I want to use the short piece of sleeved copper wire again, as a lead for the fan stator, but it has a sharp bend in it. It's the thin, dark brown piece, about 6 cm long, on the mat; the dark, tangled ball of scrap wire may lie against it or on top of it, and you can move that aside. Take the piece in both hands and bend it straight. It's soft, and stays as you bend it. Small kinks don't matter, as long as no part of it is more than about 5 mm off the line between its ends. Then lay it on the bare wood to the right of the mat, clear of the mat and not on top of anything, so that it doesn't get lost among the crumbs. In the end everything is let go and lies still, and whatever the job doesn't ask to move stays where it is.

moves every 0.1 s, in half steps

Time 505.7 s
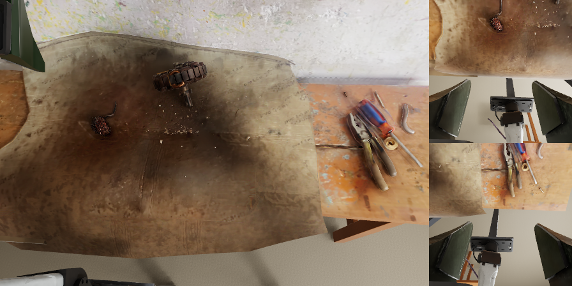C562 R576561303504588547600498495087 L436560314501588548600502495087

R466524511496496509489 L495542513500490500500
R431550520493490516489 L490582529502480500500
R404570530490488522483 L484612540504470499500
R391572535493488526489 L479604555515466501500
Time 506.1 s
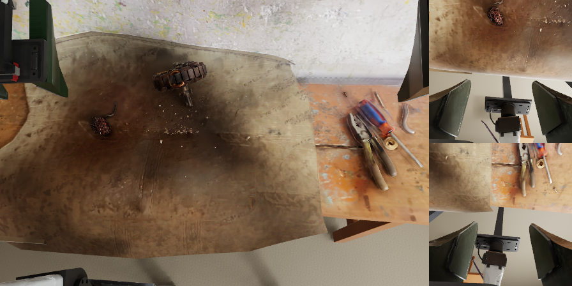C562 R566570305496592540600504501069 L435577314499592539600499503087

R390564541498490529482 L477590566523462503500
R389564543496490531488 L476586570527462505500
R387566546497490533482 L476588572527462505500
R385570546493490534489 L479590574526462505500
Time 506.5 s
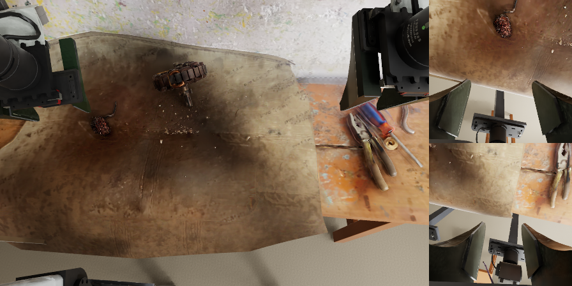C562 R551581310482592535598516507047 L432597320491591541598500520087

R390566543492492532486 L481586575524464505492
R398558540494492530492 L483590575521466504492
R415544532497494525490 L487582566517470505482
R426536526497494523494 L489568557517474505487
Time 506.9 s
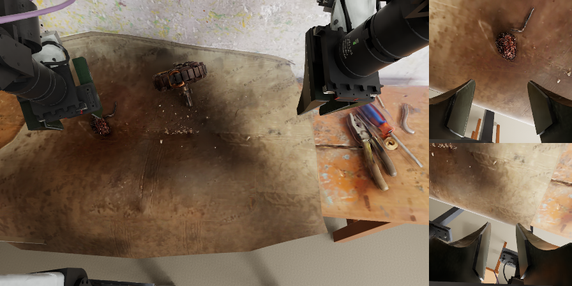C562 R538590314472591530596526511035 L431612326485590542594500533074

R439528521498496519494 L494546550517480505483
R446526515495496517500 L495536544515484503490
R461518508497498513500 L497520533511488504494
R472512504496498511500 L497510523509492502500
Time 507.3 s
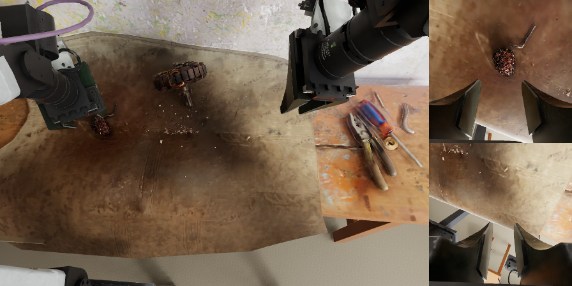C562 R532593317466589530594532513029 L430619331481588544592500540058

R481508498496498509500 L499502515507496503500
R483506497495498507500 L498502509
R485508495495498505500 L499502504
R485508495495500505500 L498504502
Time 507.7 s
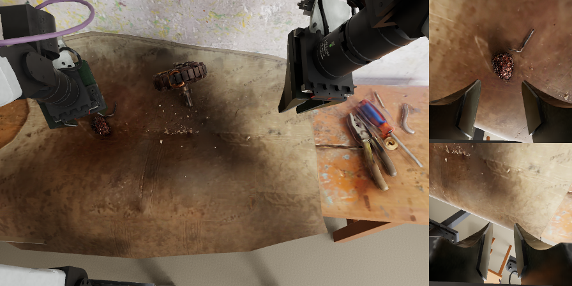C562 R531593318464589530593533513029 L430619332480586546591499541058

R487508495495500505500
R491504496
R496502499
hold
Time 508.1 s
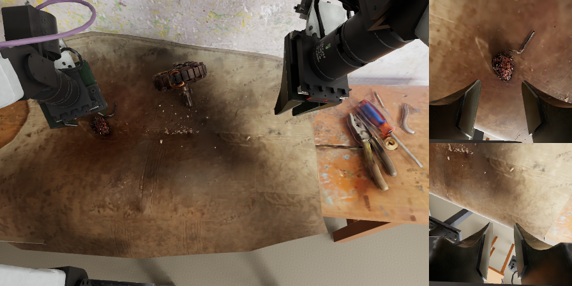C562 R530594317463588528593535512029 L430620333479586547591499542058

hold
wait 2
L499518506500488500500
L499536513500476500500
L499534513500478500500
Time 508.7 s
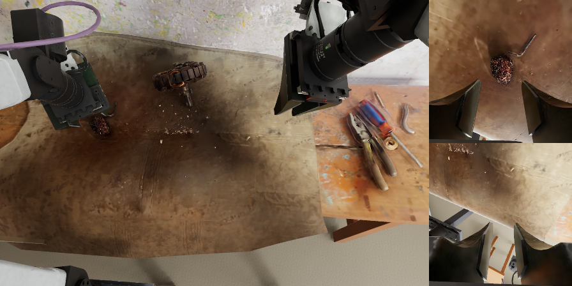C562 R530594317462588528593536512029 L430623333476586545588500547058

L494534511502484500500
L490524512504488501500
L491526514504490501500
L492522510504492501500
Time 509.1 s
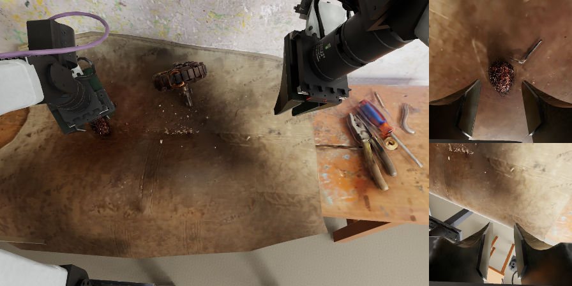C562 R530594317462588528593536512029 L430628335474586544586500552058

L493518507502494502500
L493514507
L494514509
L495518507
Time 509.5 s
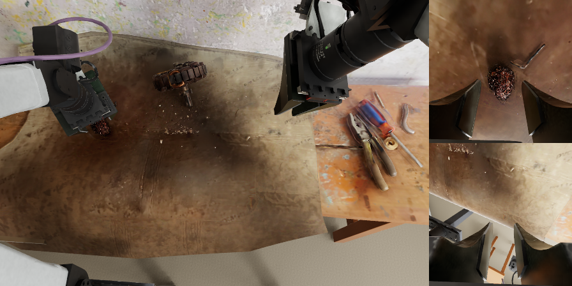C562 R530594317462588528593536512029 L429630335473586544585500553058

L495518505
L495518505
L495510503
L495506503
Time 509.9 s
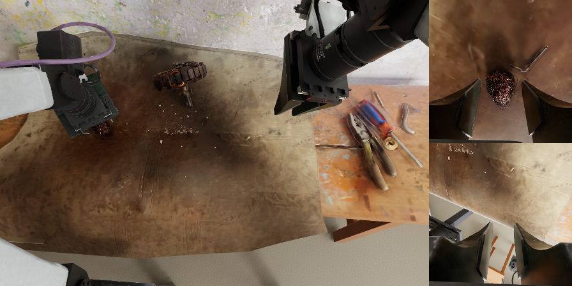C562 R530594317462588528593536512029 L429633336473586544585500553058

L494502501
L494502501
L496502499
L496502499
L496502499
L496502499
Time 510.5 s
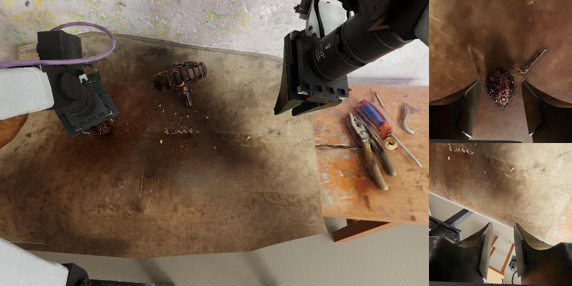C562 R530594317462588528593536512029 L429633336473585544585500553058

hold
hold
hold
L498500500500500500460
L500498500500502500460
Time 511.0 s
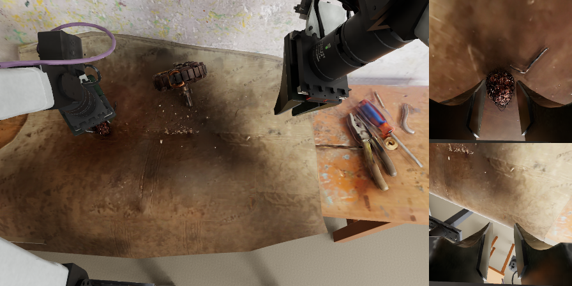C562 R530594317462588528593536512029 L429633336472585544585500553037

L500498500500502500460
L500500500500502500468
L500500500502502500468
L500498500502500500468
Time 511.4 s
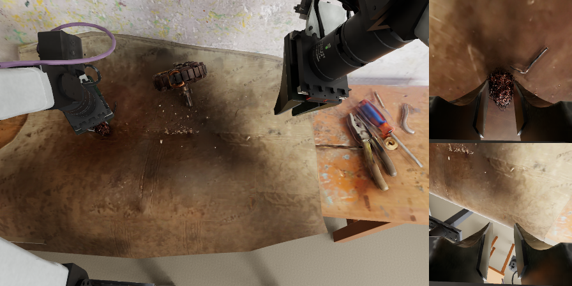C562 R530594317462588528593536512029 L429633336472585544585500553032

L505476497500510500490
L511454492500518500490
L526450488500534500490
L540448488502546498490
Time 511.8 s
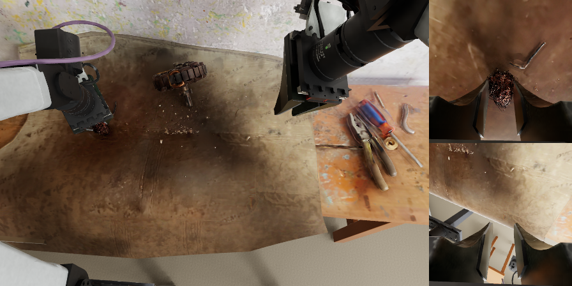C562 R530594317462588528593536512029 L430631336475585546588501547032

L551460488502556498490
L557480480498560498490
L563490479498564498490
L566490482500566498490
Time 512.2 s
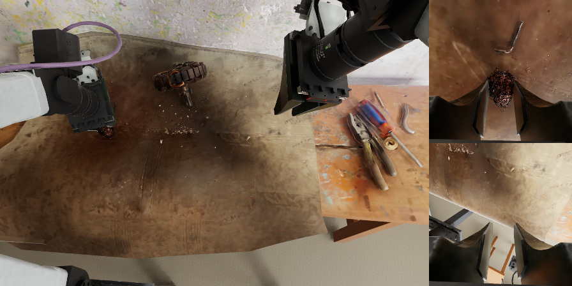C562 R530594317462588528593536512029 L435629333485586549596502527032

L565482489504564497490
L566478494505564497490
L563482497507564496490
L556486496507558496490
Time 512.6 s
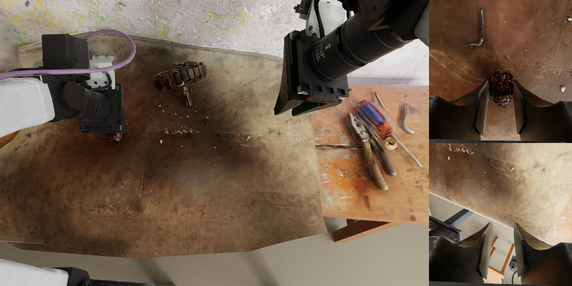C562 R530594317462588528593536512029 L443631331501587549600501496032

L548488496507550496490
L537490502509538496490
L528490508509530494490
L522494510509522494490
